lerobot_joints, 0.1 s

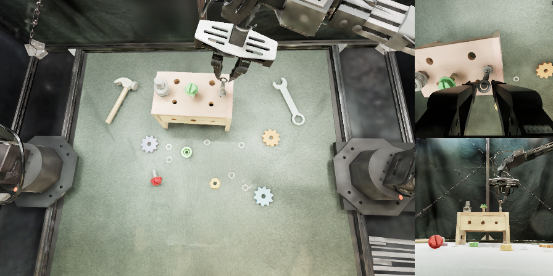R joints -31 14 -11 7 82 74, 200 -60 203, -7 17 -98, -22 -97 -15, 18. L joints -7 -50 34 3 96 -5, 0 335 260, -1 -20 -98, 100 -1 -1, 49. Camera -58 -45 645, 25 5 -97, 2 -100 -5
{"right_j1.pos": -30.5, "right_j2.pos": 13.6, "right_j3.pos": -11.0, "right_j4.pos": 7.0, "right_j5.pos": 81.7, "right_j6.pos": 73.6, "right_grip.pos": 31, "left_j1.pos": -7.4, "left_j2.pos": -49.8, "left_j3.pos": 33.7, "left_j4.pos": 3.4, "left_j5.pos": 96.0, "left_j6.pos": -4.7, "left_grip.pos": 84}

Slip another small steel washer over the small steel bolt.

{"right_j1.pos": -30.1, "right_j2.pos": 14.0, "right_j3.pos": -11.4, "right_j4.pos": 6.8, "right_j5.pos": 81.8, "right_j6.pos": 73.6, "right_grip.pos": 18, "left_j1.pos": -7.4, "left_j2.pos": -49.8, "left_j3.pos": 33.7, "left_j4.pos": 3.4, "left_j5.pos": 96.0, "left_j6.pos": -4.7, "left_grip.pos": 85}
